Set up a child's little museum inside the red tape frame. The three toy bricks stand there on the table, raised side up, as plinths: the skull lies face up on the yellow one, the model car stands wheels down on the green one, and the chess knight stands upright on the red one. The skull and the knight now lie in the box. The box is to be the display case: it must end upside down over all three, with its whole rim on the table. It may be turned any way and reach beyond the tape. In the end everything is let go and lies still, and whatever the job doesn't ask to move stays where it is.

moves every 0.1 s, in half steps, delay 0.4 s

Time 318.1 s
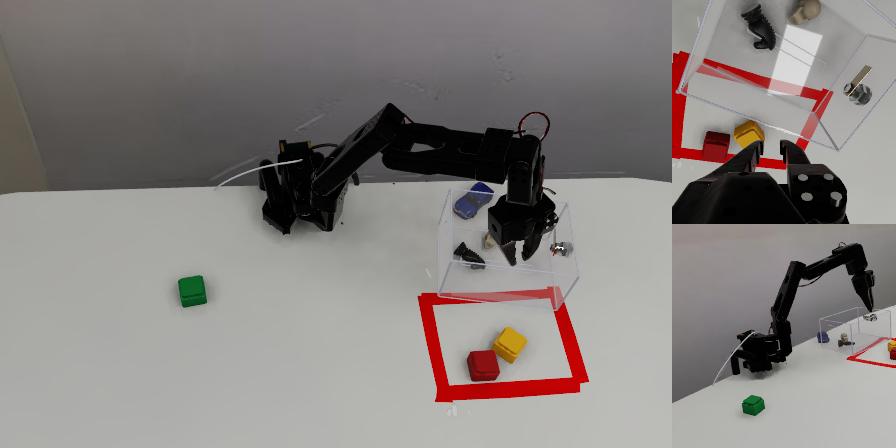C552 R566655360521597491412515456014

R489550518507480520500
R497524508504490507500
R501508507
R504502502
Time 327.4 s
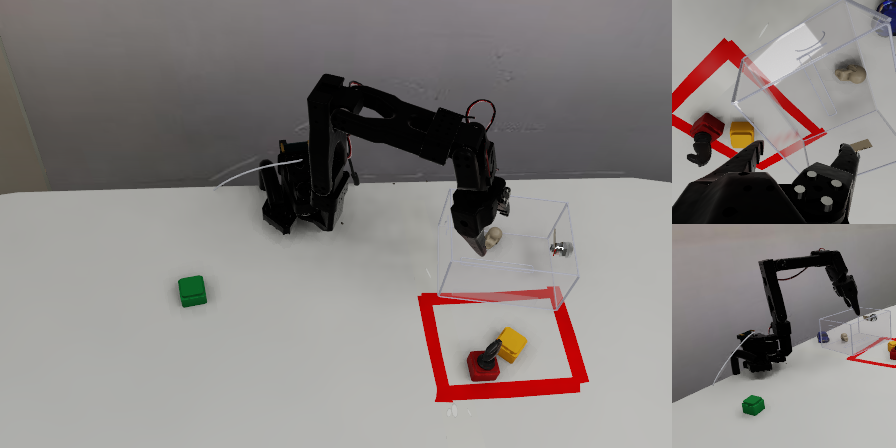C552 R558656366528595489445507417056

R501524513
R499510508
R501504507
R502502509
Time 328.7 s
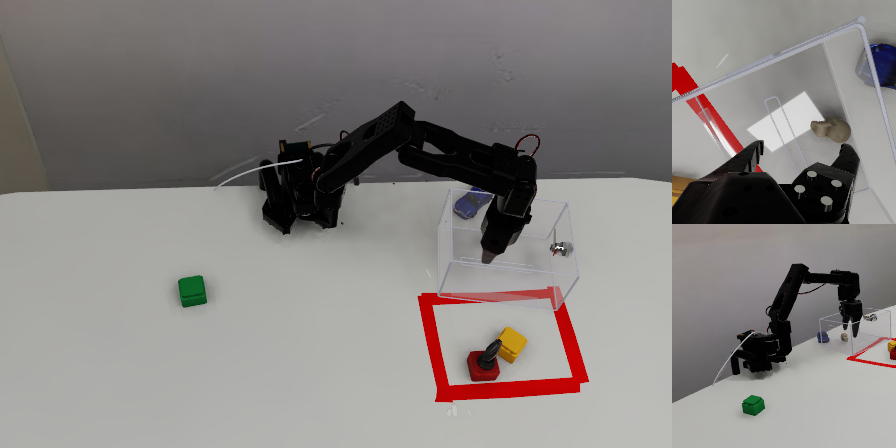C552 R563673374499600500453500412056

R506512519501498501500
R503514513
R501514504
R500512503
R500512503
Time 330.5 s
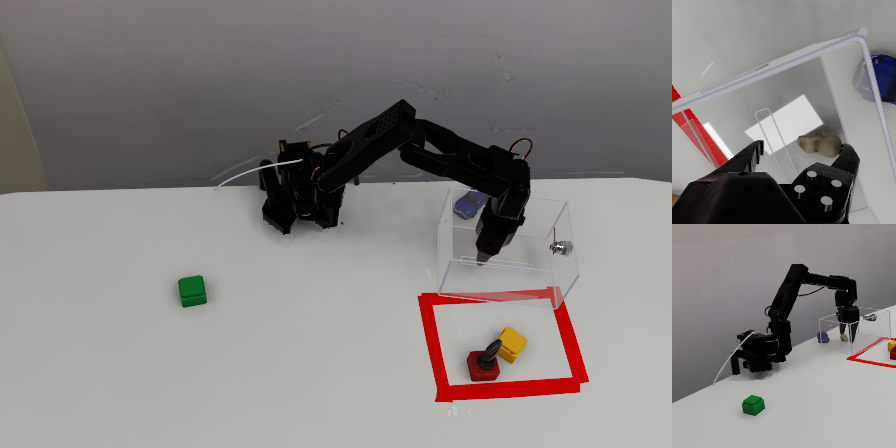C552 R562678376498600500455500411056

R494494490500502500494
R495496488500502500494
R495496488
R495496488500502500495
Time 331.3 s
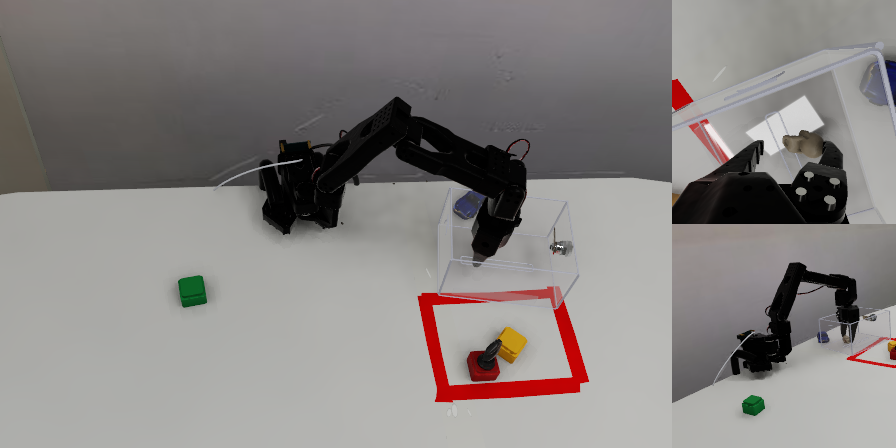C552 R561677375498600500455500411043

R505454506500532500500
R504460504499550499500
R504466504499562499500
R501474504500568500500
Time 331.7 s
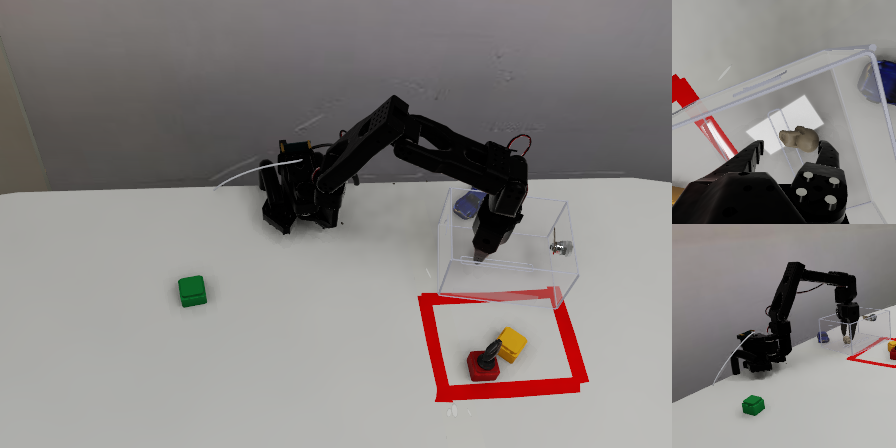C552 R560673375498600500453500412041

R503480503499568499500
R497488503500568500500
R496492501500570500500
R497496503500570500500
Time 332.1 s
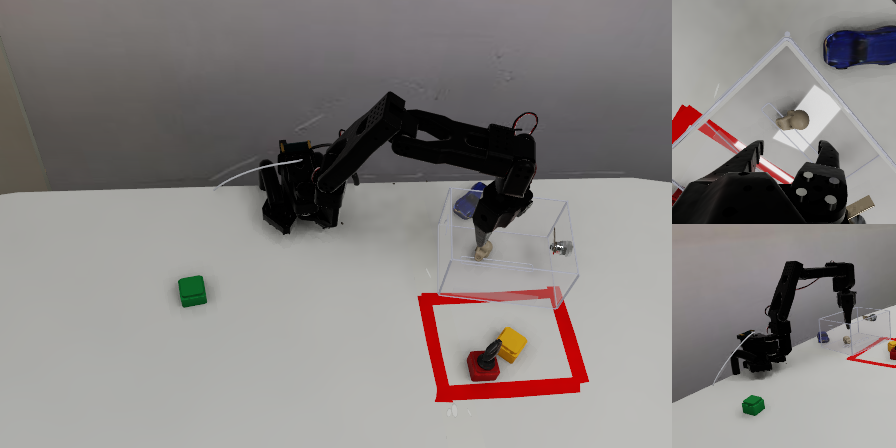C552 R561666376499600500422499438041

R500498503500568500500
R499504501500568500500
R497508500499568499500
R497518500499562499500
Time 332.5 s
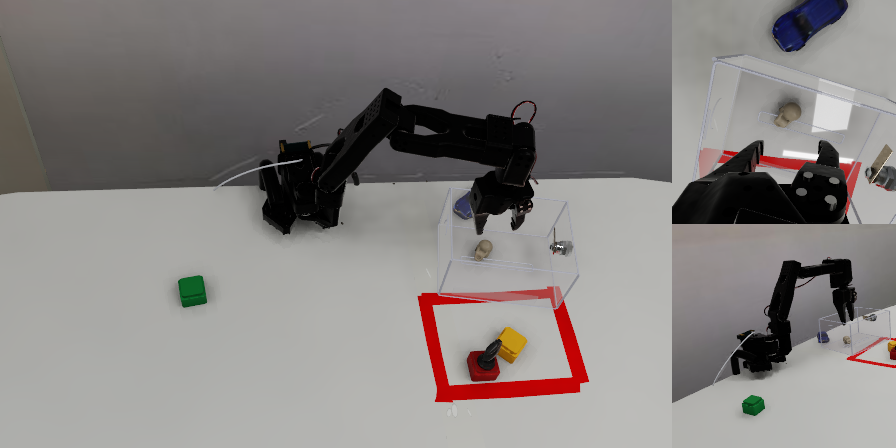C552 R561664376499600500401499487041

R497524500500560500500
R499528501500542500500
R499532501500522500500
R497518500501510501500
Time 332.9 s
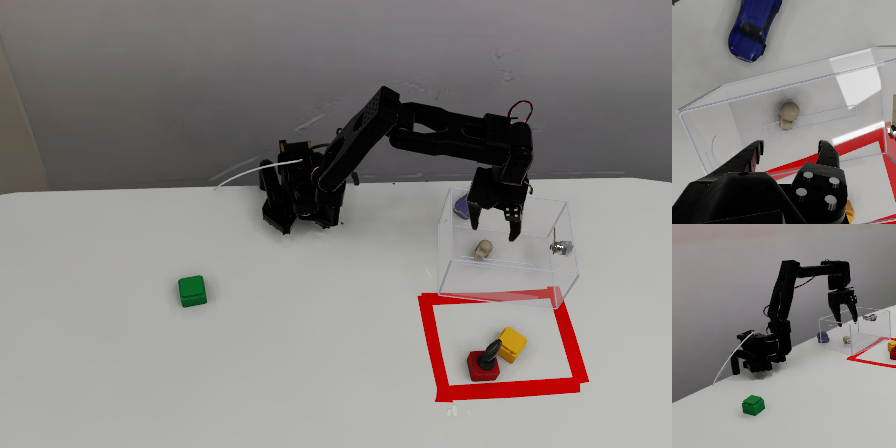C552 R561666377499600500408499539041

R497506500
hold
hold
R503518500500496500500
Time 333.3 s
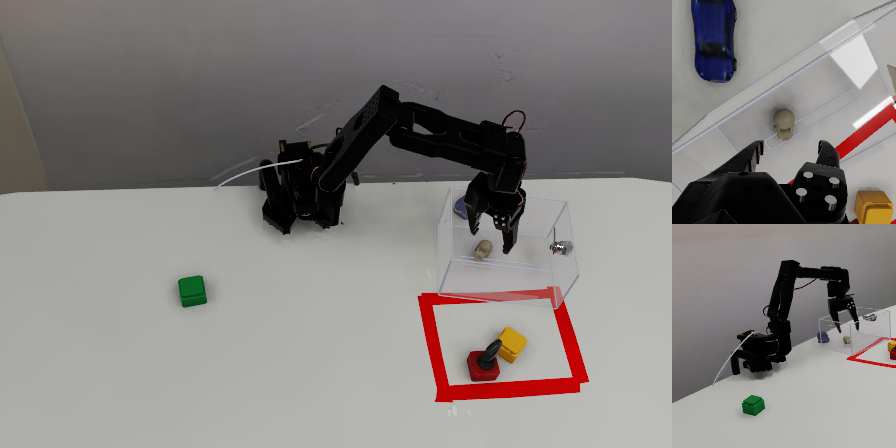C552 R561671377501600500422501562041

R504538502500490500500
R511538506500492500500
R518528508
R515514505500500497468
R508502501500500497468
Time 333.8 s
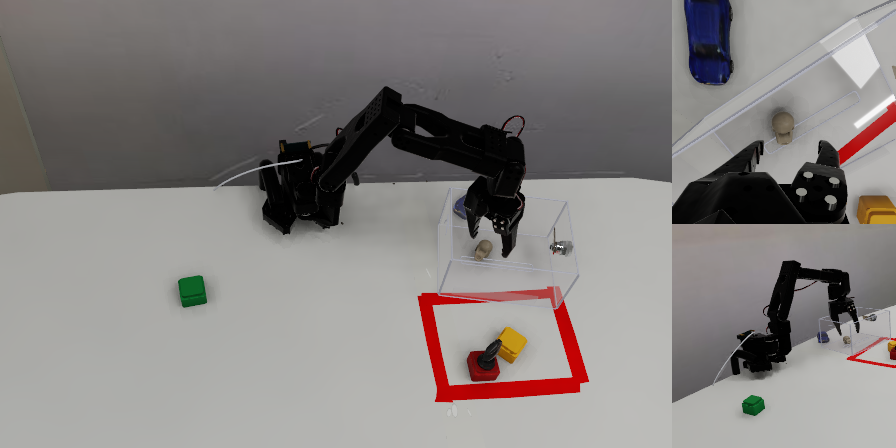C552 R562674377501600500422501562041

R501498499500500500479
R497502500500500500492
R499502499500500500492
R499500499501500501492
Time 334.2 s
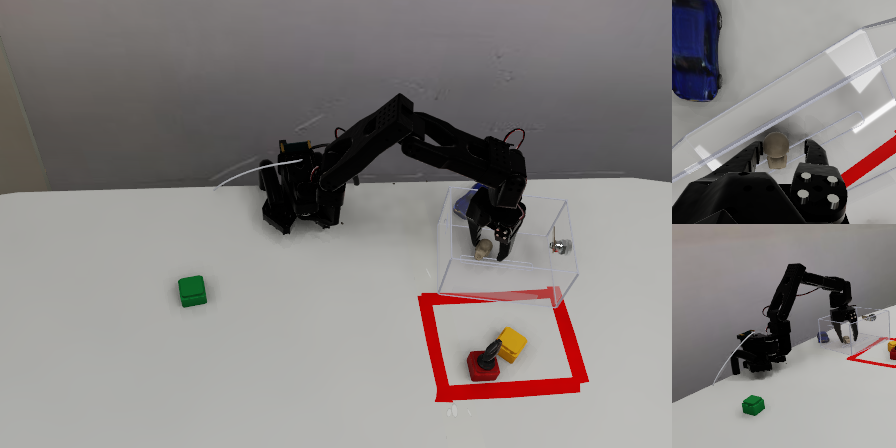C552 R564678378502600500420501560024

hold
hold
hold
hold
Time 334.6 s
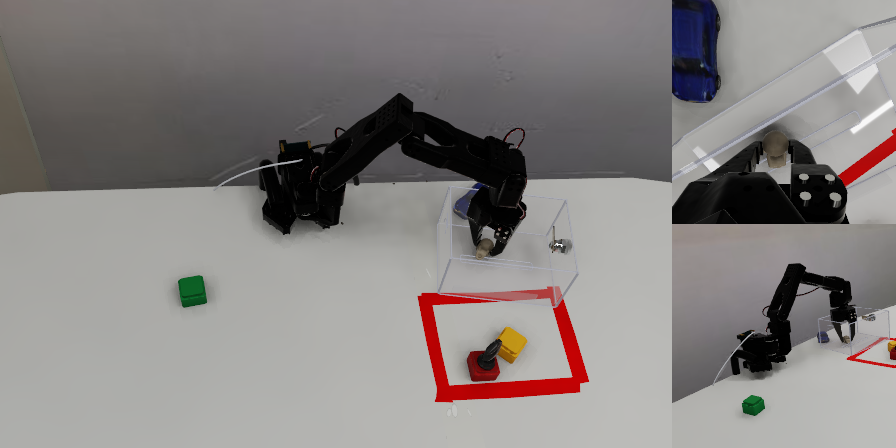C552 R564678378502600500420502560018

R493480495500502500490
R485462489500506500490
R480444483500500500490
R480432480499492496490
R470416457496474490490
R460400442492456485490
R454424418489452488490
R446454400485448492490
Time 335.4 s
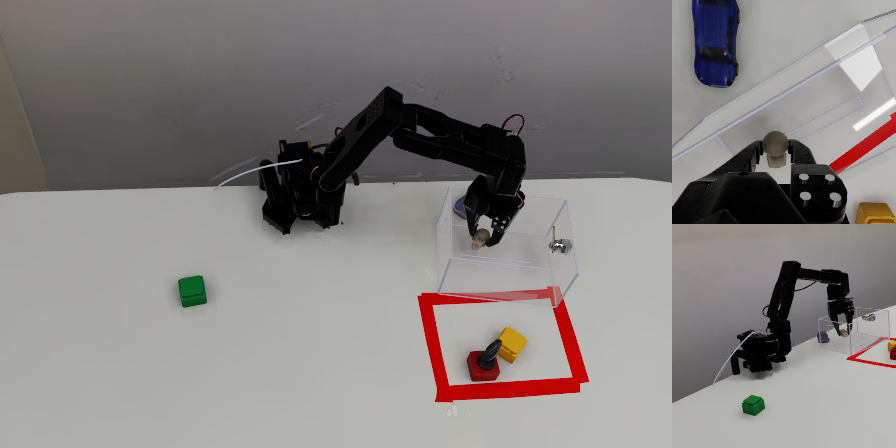C552 R561671377501600500419501559018

R443488387485452498490
R446514385484454503490
R446538388491456508490
R443550393495456512490
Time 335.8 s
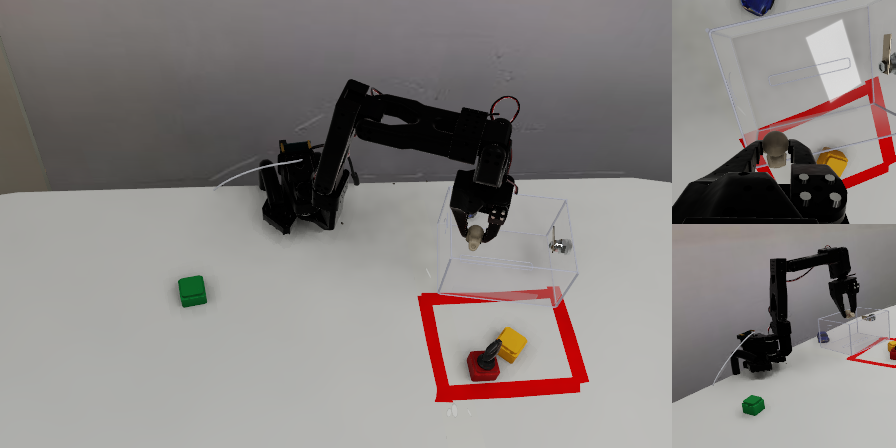C552 R553655364509600496404509526018

R448562405499458511490
R453572414504462510490
R468568443502476506490
R479556468501490501490
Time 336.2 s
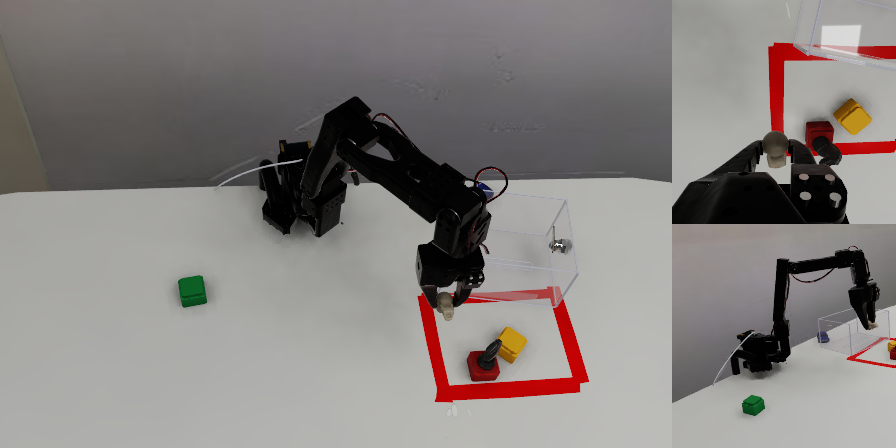C552 R541660342506600493401505486018

R489542488501494501507
R490532495
R493514495499502499514
R493502495
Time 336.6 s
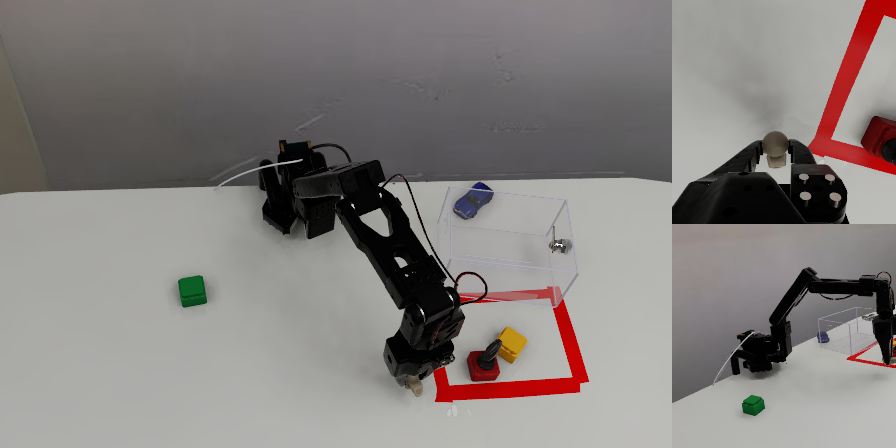C552 R534674328501600497408500462018

R495498494
R496500496500502500492
R496498496499502499490
R495498494499502499493
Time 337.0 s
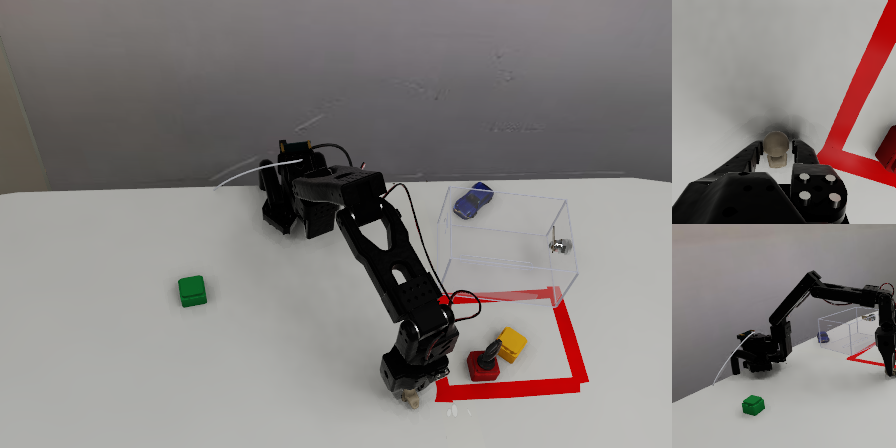C552 R534679327501600497408500460025

R496498496
hold
hold
hold
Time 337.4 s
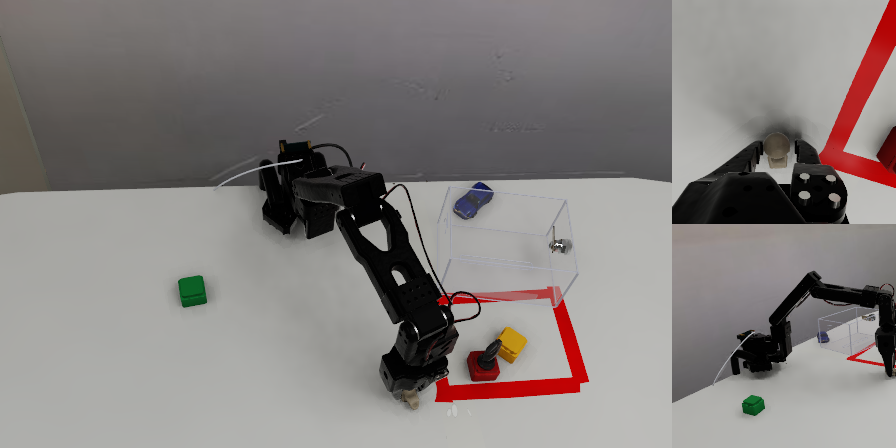C552 R533680327501600497408500460023

R496500498500500500511
R495500497500500500511
R497496497492502497512
R499490496484504491507
R499492501472500487500
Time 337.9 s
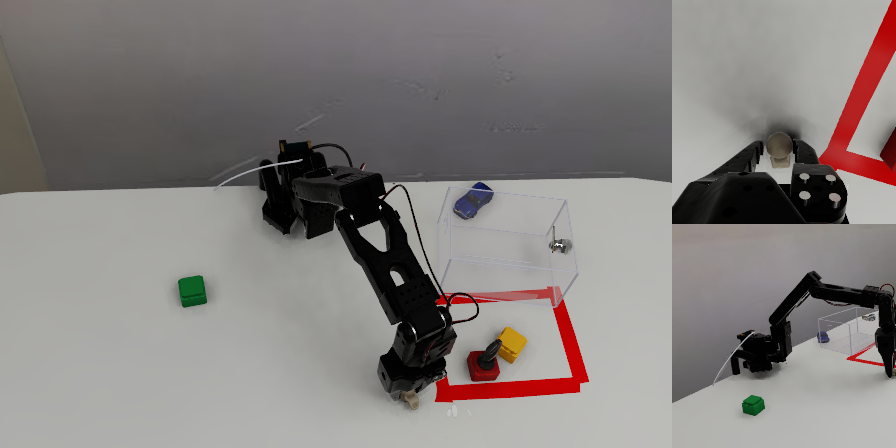C552 R533680326501600497408500461023

R499492501463498482500
R497496505456498480500
R497496505450498477500
R495496507450498477500
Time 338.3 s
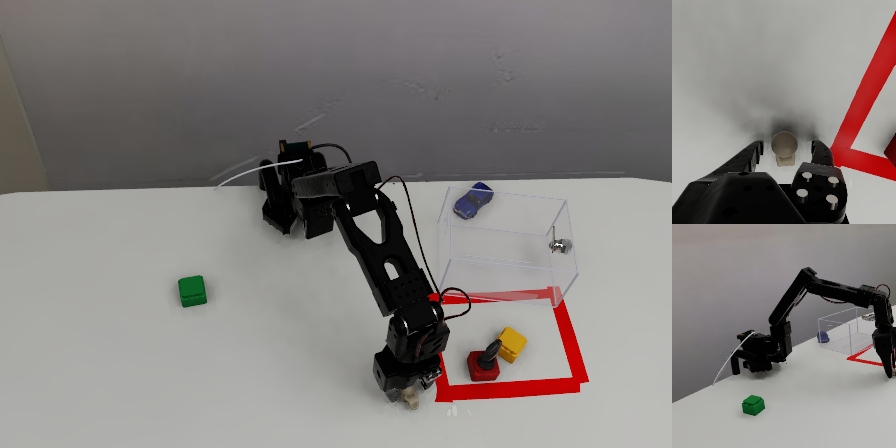C552 R532679325506599488408501461036

R495498507452498479500
R495504507456498480500
R497508508458498483500
R495510507463498485500
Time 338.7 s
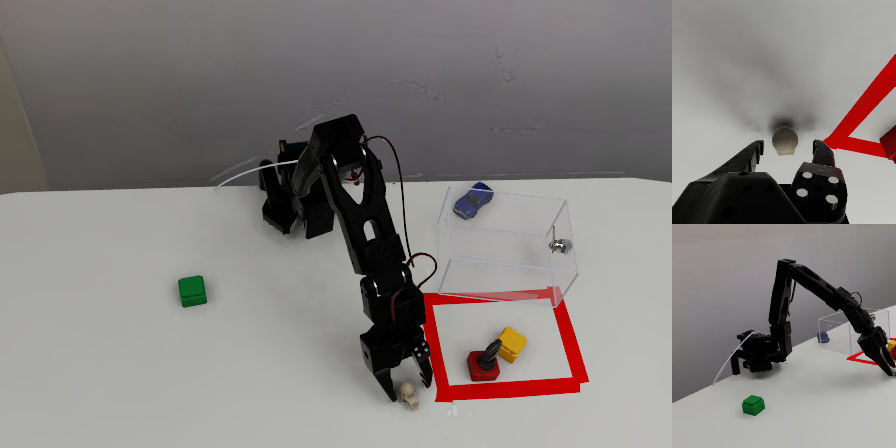C552 R533678325523586454409502459037

R495512510467498487500
R498508504474500489500
R498510504482500492500
R499504501490500495500
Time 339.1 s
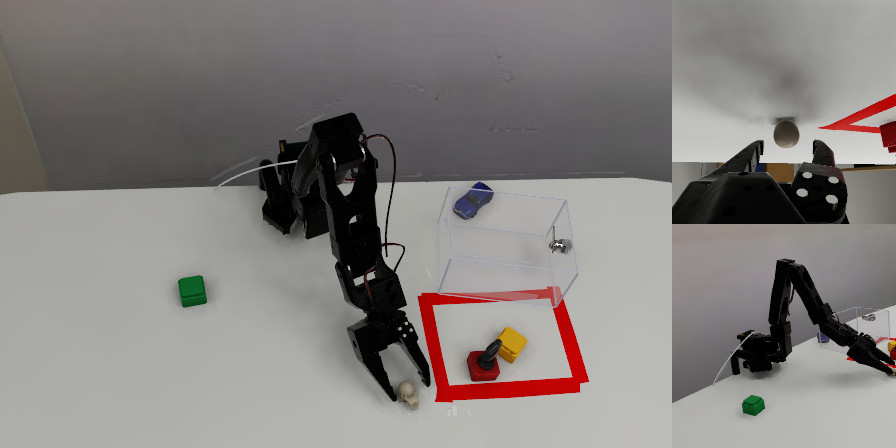C552 R532677325536558427410502457037

hold
hold
hold
R507502499500498500500
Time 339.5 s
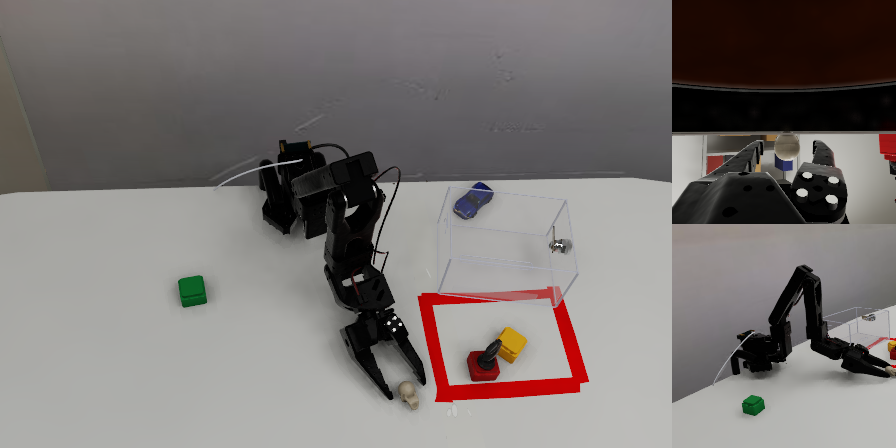C552 R532678326540542418410501456037

R514506498501494501500
R514506501501494501494
R514504504503494500494
R510506505503496500473
R508504506503496500476
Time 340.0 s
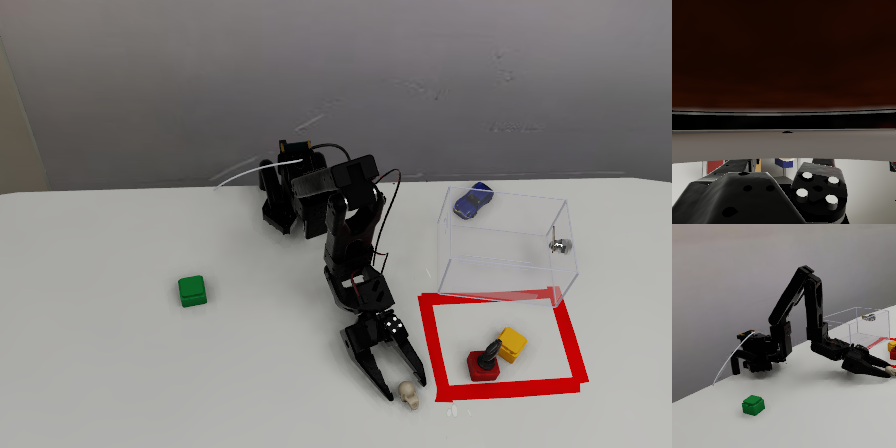C552 R532678325540540418410501456037

R508504506503496500486
R507504505503496500492
R507504507503496500492
R507504507503496500492
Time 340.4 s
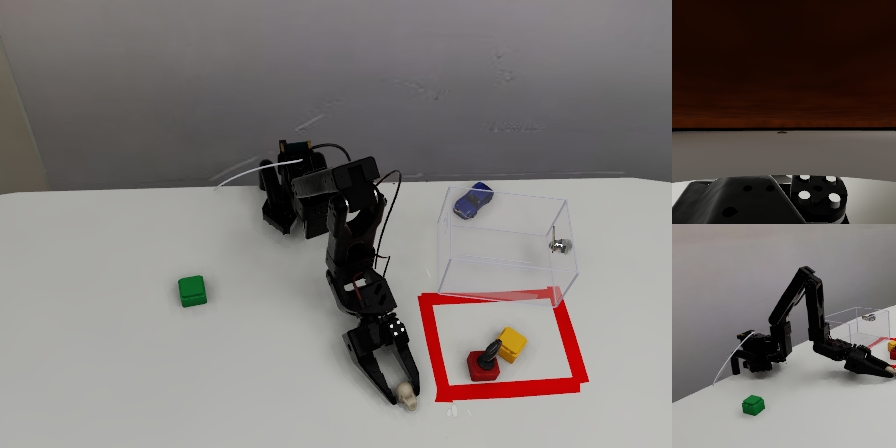C552 R533678324541540418410501456021

R504502504
R504502504
hold
hold
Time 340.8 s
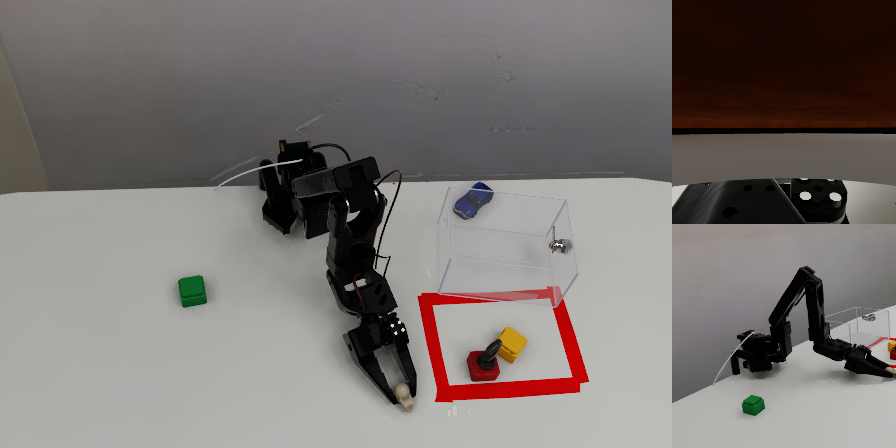C552 R533678324541540418410501456018

R500488500
R500474500
R499462501505508485490
R501452499512514468490
R500458497520522453490
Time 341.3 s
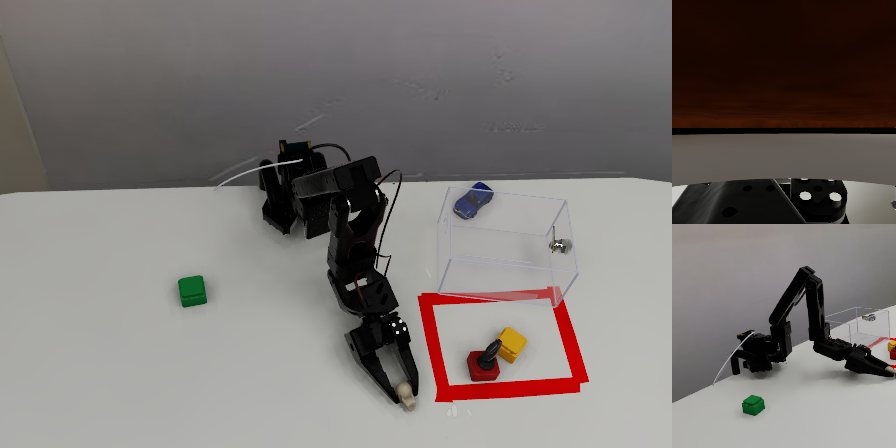C552 R534678325542540419411501455018

R502464496525528441490
R500474497528528438490
R500478497526528436490
R500484497528526438490
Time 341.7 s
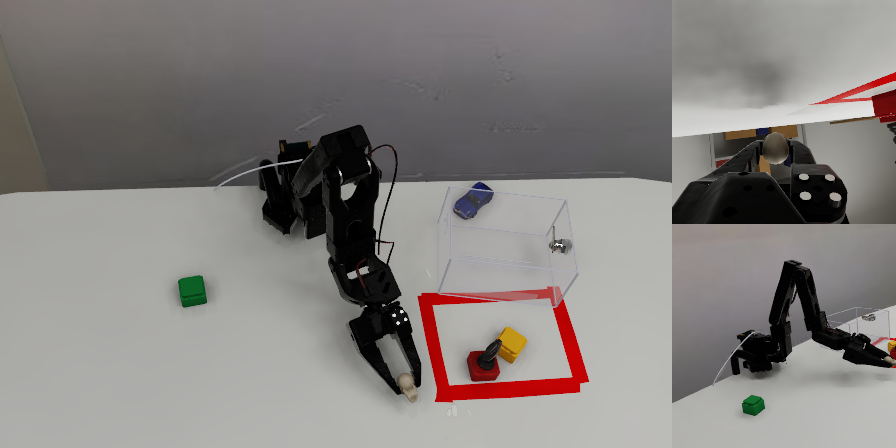C552 R534671325542541419409518462018

R502484496526526436490
R502488496526526436490
R502492493526524436490
R503494495526524436490
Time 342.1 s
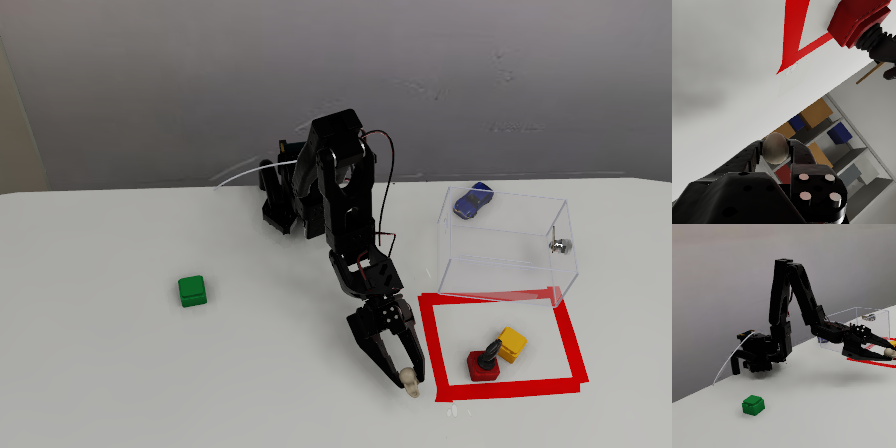C552 R534667324542538418424564490018

R503490495525524435490
R502492493527524434490
R502494493528524435490
R503496495526522436490
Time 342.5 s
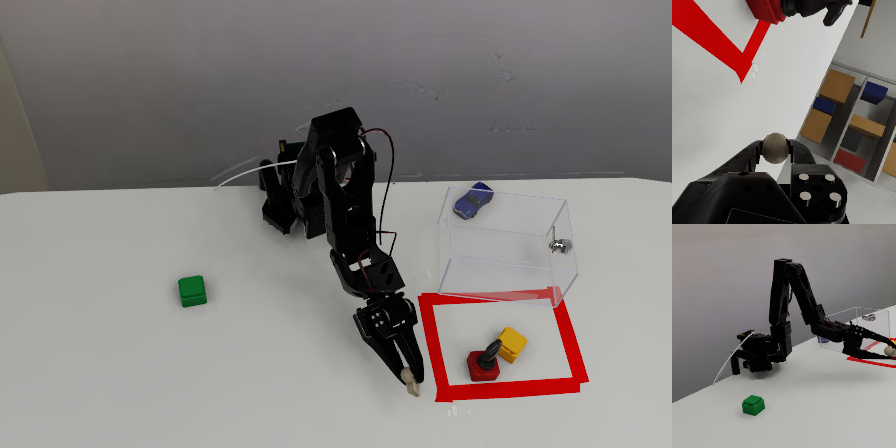C552 R533665324543537418463590521018

R503496495525522435490
R502498493528522435490
R502500493528522435490
R503502495528522435490
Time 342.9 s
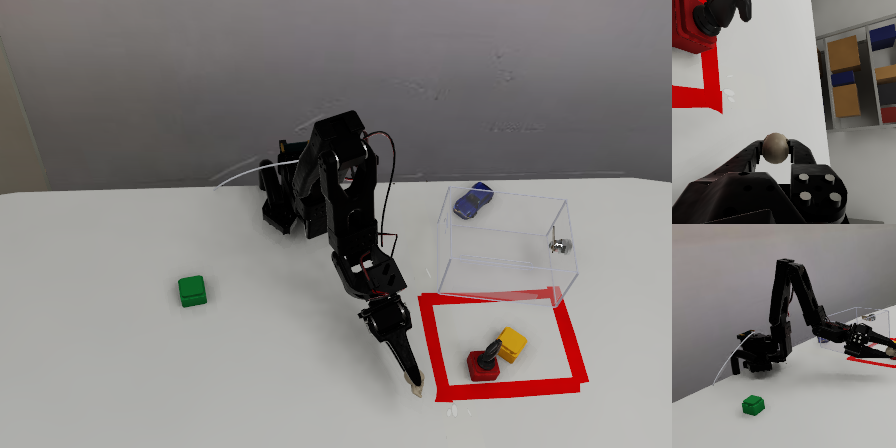C552 R534665323545535418514588545018

R502506496528522435490
R502514493526522436490
R503522495526520436490
R502528496518516452490
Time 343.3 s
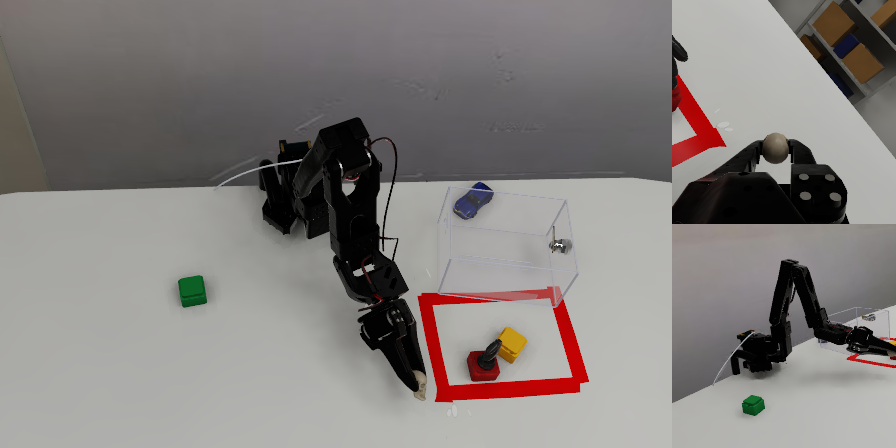C552 R534667322546532417560557556018

R502534496513512464490
R502526496505506482490
R502514496
R500502497
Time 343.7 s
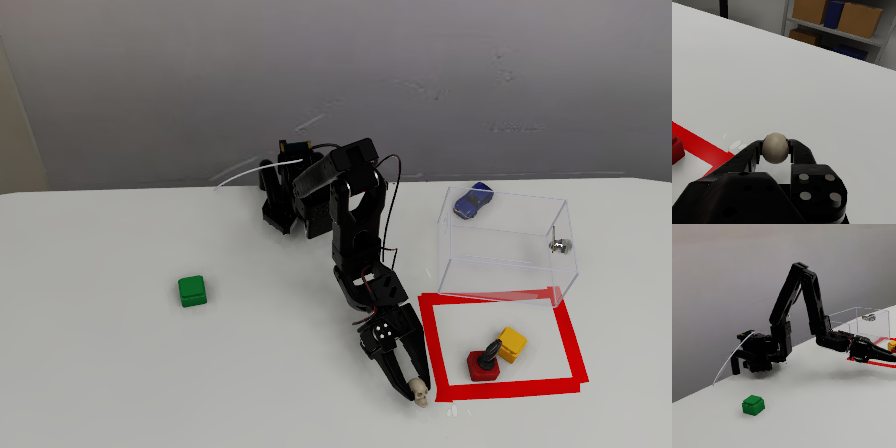C552 R534671321546530417585511551018

R501494499
R500494497
R502492496
R500494497
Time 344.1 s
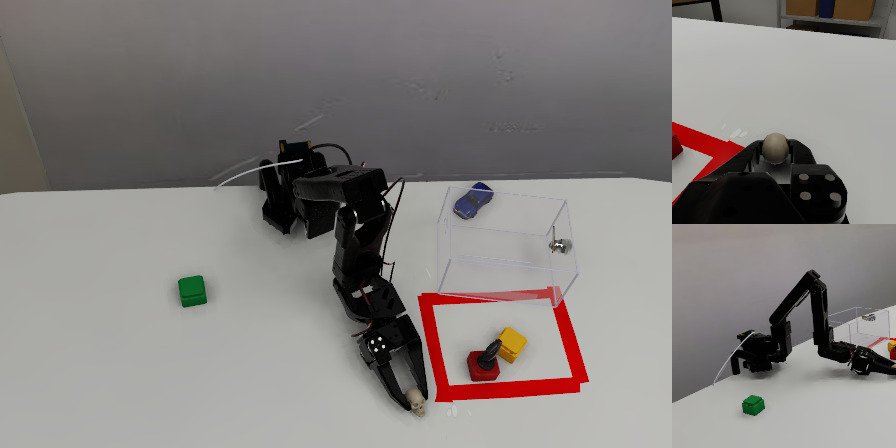C552 R534677321546530417587499548018

R500492497
R501496499
hold
hold
hold
